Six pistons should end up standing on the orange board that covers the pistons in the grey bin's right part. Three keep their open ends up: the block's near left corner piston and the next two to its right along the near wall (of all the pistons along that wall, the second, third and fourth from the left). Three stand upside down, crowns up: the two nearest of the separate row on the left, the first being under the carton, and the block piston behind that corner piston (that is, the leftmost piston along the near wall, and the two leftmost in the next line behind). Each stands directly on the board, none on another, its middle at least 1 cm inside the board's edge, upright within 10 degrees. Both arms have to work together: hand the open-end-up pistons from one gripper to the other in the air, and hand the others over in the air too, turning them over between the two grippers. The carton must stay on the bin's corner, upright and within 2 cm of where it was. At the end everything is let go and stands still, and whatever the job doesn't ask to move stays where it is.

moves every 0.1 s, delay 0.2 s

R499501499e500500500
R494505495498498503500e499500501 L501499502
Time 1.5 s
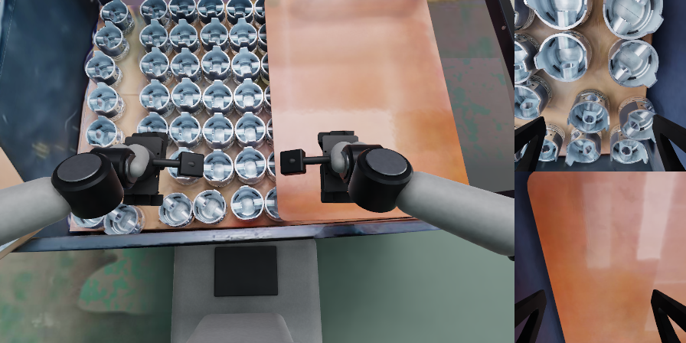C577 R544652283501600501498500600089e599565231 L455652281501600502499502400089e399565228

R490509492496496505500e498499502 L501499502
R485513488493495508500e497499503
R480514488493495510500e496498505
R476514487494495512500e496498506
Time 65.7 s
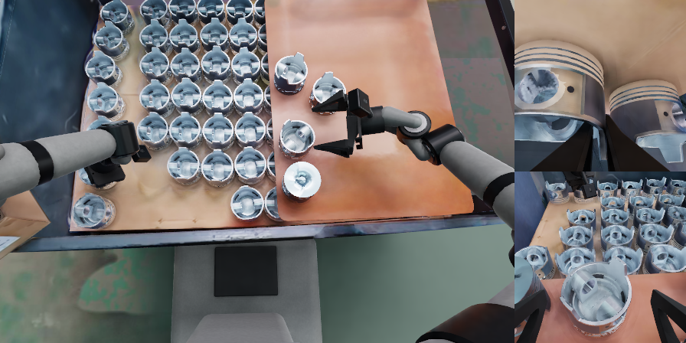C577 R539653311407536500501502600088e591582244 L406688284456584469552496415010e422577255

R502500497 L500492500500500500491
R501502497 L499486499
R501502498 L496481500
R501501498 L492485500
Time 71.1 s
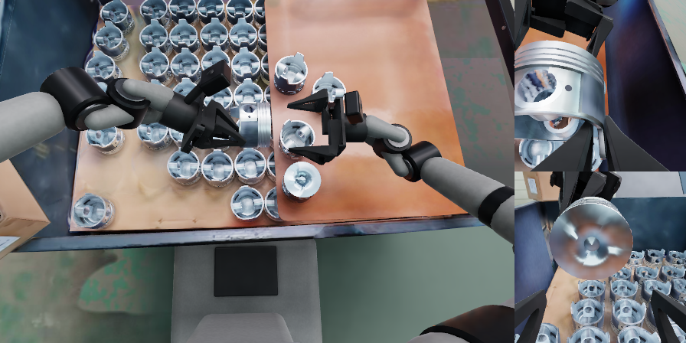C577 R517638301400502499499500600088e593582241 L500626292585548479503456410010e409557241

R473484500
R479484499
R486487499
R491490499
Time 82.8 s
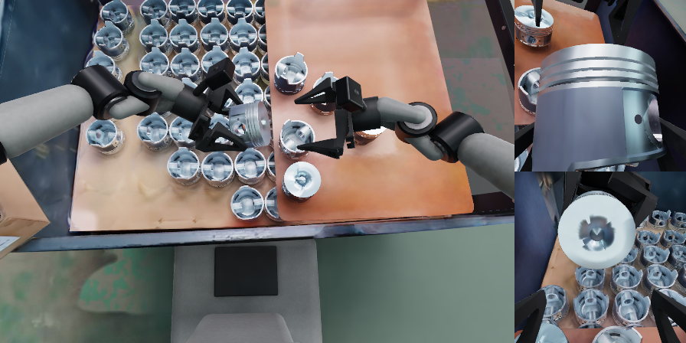C577 R524632302406535498498499600089e594563236 L502634299587541471489459409082e417564251

L502498500
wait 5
R488500499499500501500
R476500498
R466499497
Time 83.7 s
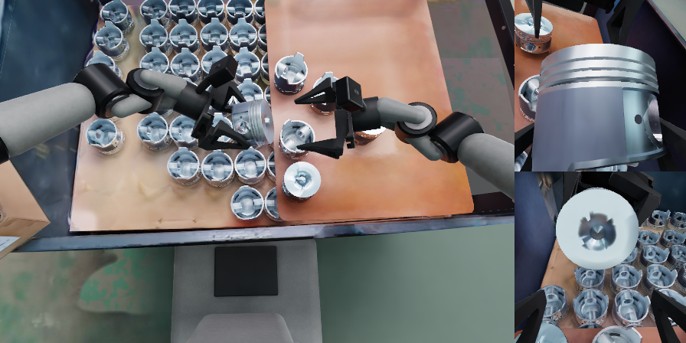C577 R523632303406535500499498600089e594563237 L503634300587540471488460409082e417564251

R464497498
R470492499
R475489499
R483490500
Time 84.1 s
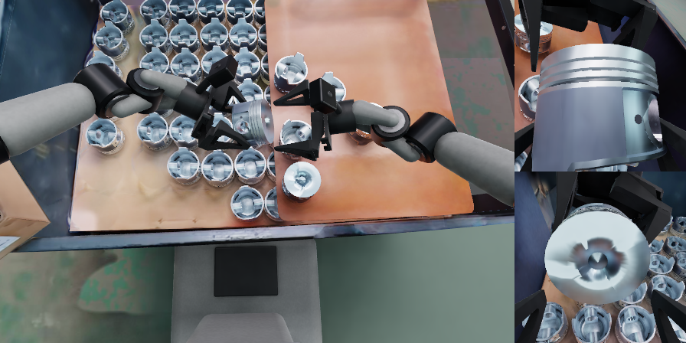C577 R511632301406533499499500600089e593564239 L503634300587540471488460409082e417564251

R488492500
R494496500500499500479
R497498500500499500479
R498499500500500500486
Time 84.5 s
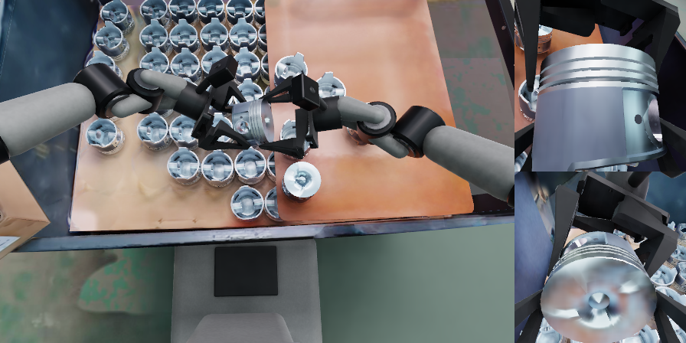C577 R506629301406534499498499600083e592563240 L503634299587540471488460409082e417564251

R498499500500500500486
R499499500500499500486
hold
R498499500
R498499499
hold
L500500500500500500514
L500500500500500500509
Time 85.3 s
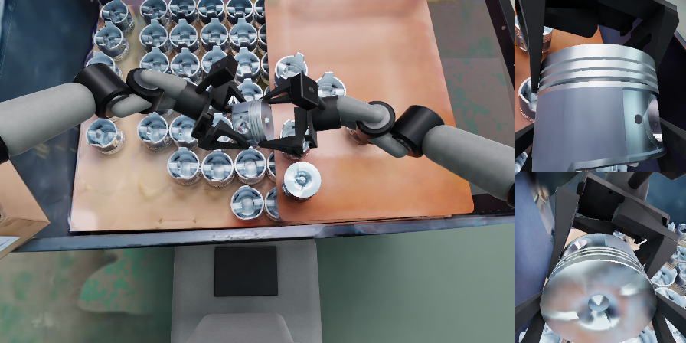C577 R506629301406534499498499600083e591563241 L503634300587540471488460409082e417564251

L500500500500500500507
R501498501 L498503498
R501497502 L498504498
R501497502 L498504498
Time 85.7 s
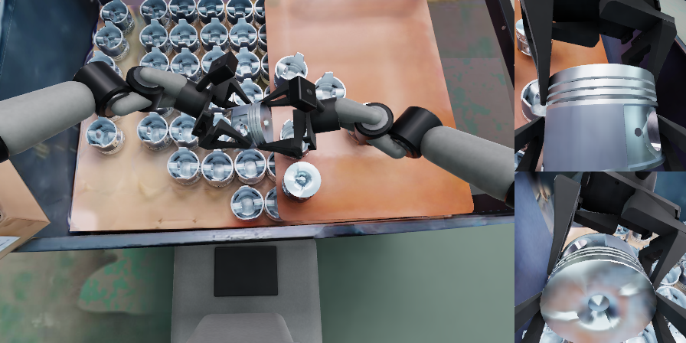C577 R506630301406534497498501600083e591563241 L504632300588539471488461409089e417564251

R501497502 L493505498499500502500
R500498501 L487507498499500503500
L474511499499500507500
L460515501500499510500
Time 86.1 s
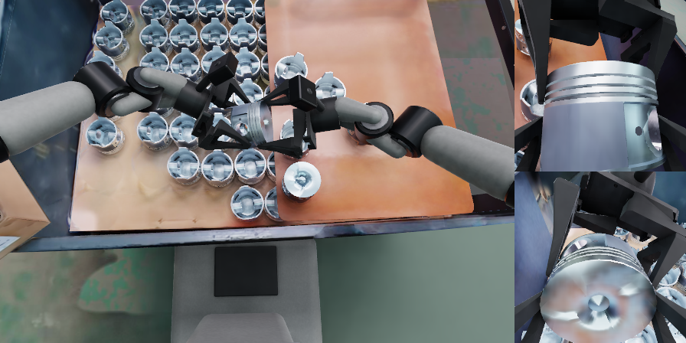C577 R505630301406534498498500600083e591563241 L503633299587539470487460409089e417564250

R508502500500501497490 L454511502500499510500
R516505499500500493490 L454506501500499508500
R536513495499500484490 L458497501500499505500
R551520492499500478490 L460492501
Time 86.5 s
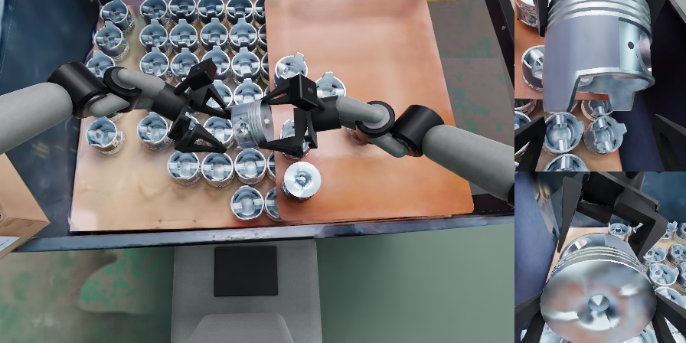C577 R509630301408540497497500600083e592560238 L486636299582549470492458410089e414560246

R561521493499501474490 L471493501
R562521493499501474490 L480495501
R563519494500501474490 L490498500
R565521494499501473490 L494500500
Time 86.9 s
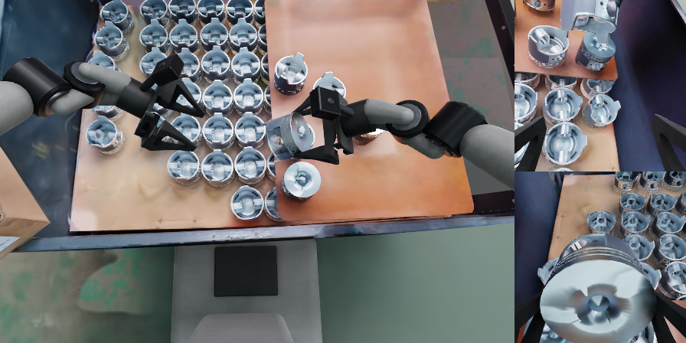C577 R532639297428569496496501600083e593552232 L477634299581550470493458410089e411558243

R565521493499501473490 L496501500
R564520493500501473490 L496501500
R564520493499501473490 L496501500
R565519493499501473490 L496501500
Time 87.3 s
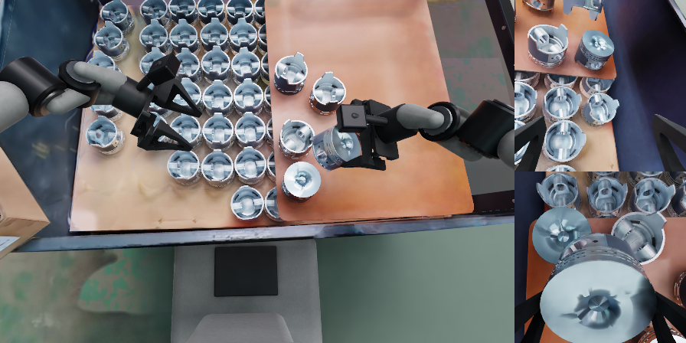C577 R554646295454589496495502600083e593548227 L477634299581550470493458410089e411557243

R563520493499501474490 L497501500
R560520493500501475490 L498501500
R544523496500500481490
R531525498500501487490
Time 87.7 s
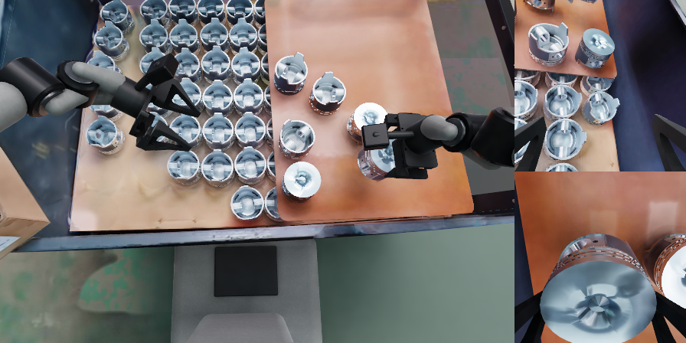C577 R579655291489599495497504600083e592546227 L476634299581550471493458410089e411557242

R515524499500501493490
R507523496499500497490
R506515496
R507508498
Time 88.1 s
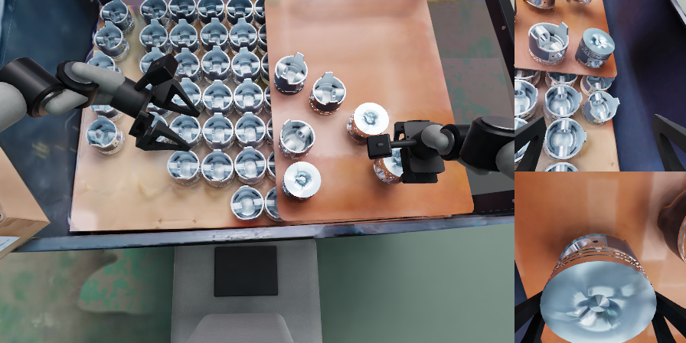C577 R585663291499600496497504600083e591548230 L476634299581550471493458410089e411557242

R506504500
R505503499
R505502499
R505502500
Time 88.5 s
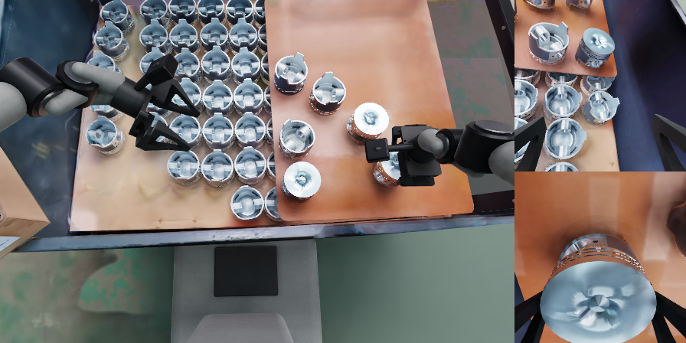C577 R586664291499600495497505600083e591550231 L476634299581550471493458410089e411557242

R505502499
R504502499
R503502499
R502501499
hold
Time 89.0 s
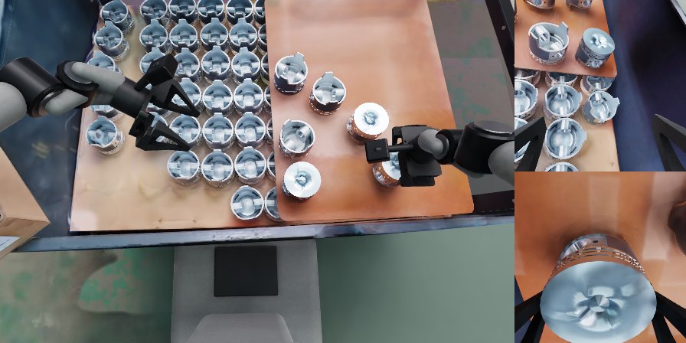C577 R587665291500600495497505600083e591550231 L476634299581550471493458410089e411557242

hold
hold
hold
R500500501500500500514
R500500501500500500508
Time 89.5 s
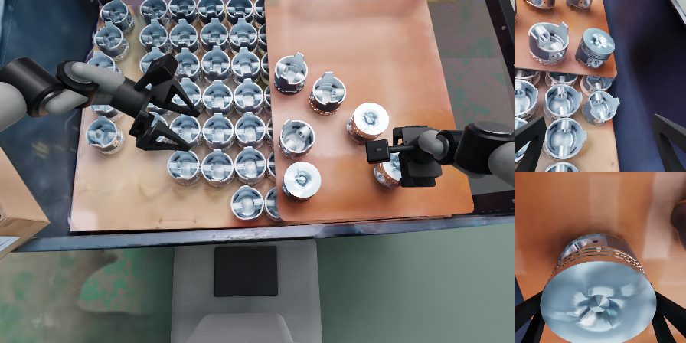C577 R587665291501600495497505600083e591550231 L476634299581550471493458410089e411557242

R500500500500500500506
hold
hold
hold
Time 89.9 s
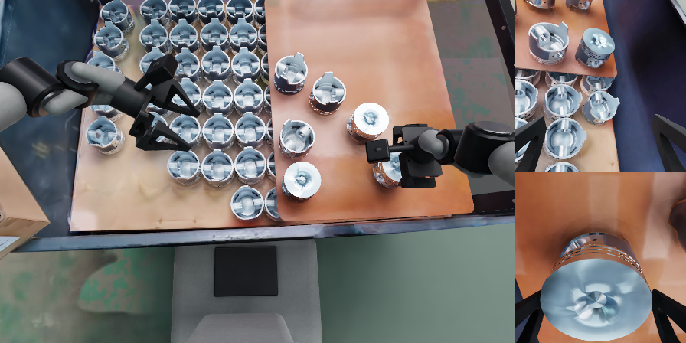C577 R587665291501600496497504600088e591550231 L476634299581550471493458410089e411557242

R502494500
R504488500
R508473501
R512462500
R510451501
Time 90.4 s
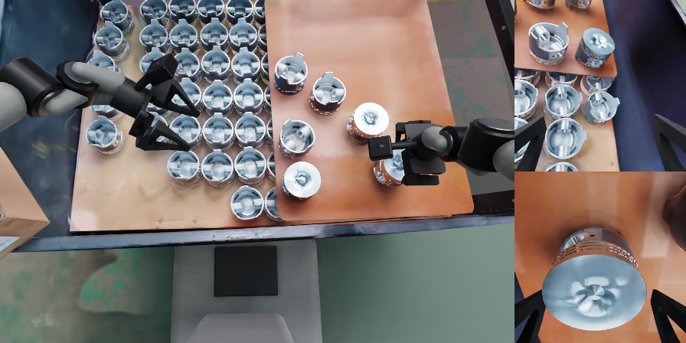C577 R589660292501600496497504600088e591547229 L476634299581550471493458410089e411557242

R507447500
R502456500
R500469500
R497485499
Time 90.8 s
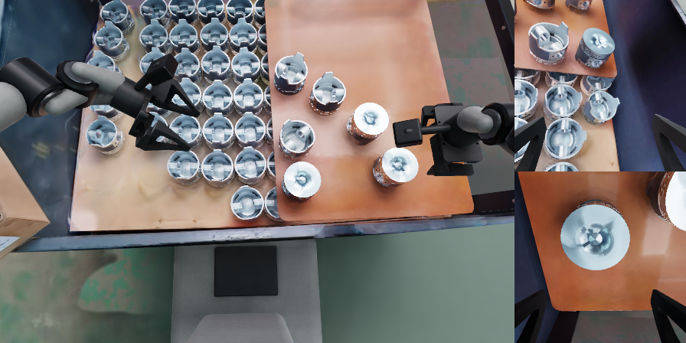C577 R593639294502600497498503600088e591541220 L476634299581550471493458410089e411557242

R497497497
R497501497
R497502497
R497501496
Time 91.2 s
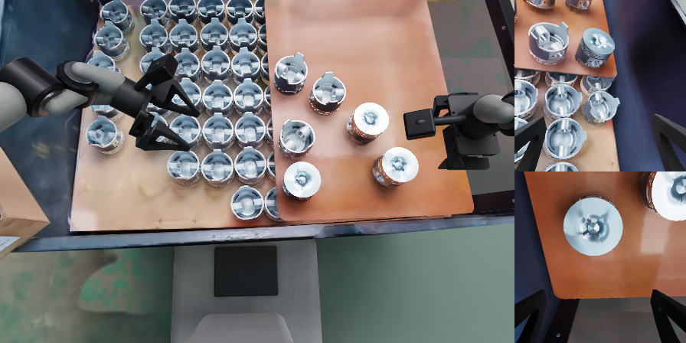C577 R593636294502600497498503600088e591539218 L476634299581550471493458410089e411557242

R497501497
R498501497
R499501498
hold
hold
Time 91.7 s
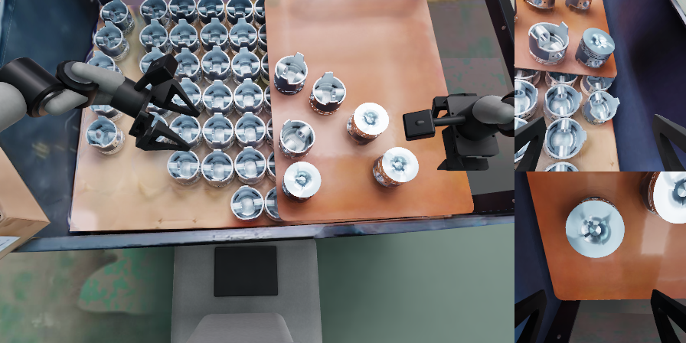C577 R592636293501600497497504600088e591539217 L476634299581550471493458410089e411557242

hold
hold
hold
hold
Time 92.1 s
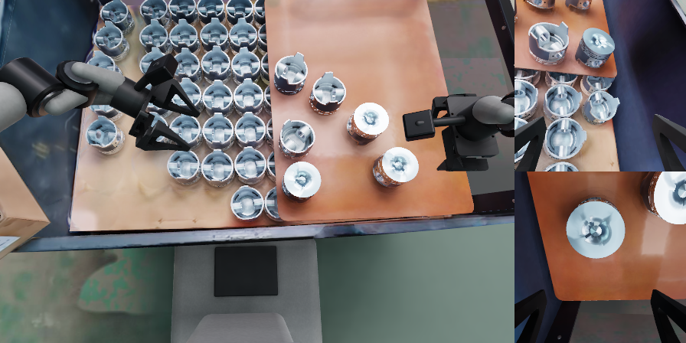C577 R592636293501600496497504600088e591539217 L476634299581550471493458410089e411557242

hold
hold
hold
hold
